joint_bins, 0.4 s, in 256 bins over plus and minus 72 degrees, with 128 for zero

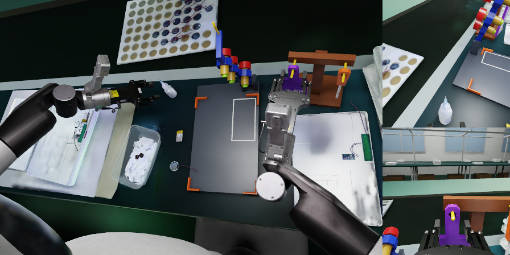R joints 8 41 -55 -111 26 -9 -67, 462 -189 172, 99 -17 4, -17 -99 0, 39. L joints -68 62 96 -76 -59 1 -38, 496 236 76, 39 -68 -62, -87 -49 0, 46. Camera 145 -199 773, 29 36 -89, 11 -93 -34

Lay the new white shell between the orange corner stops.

115 134 128 118 118 130 127 148 128 128 128 128 128 128 128 170
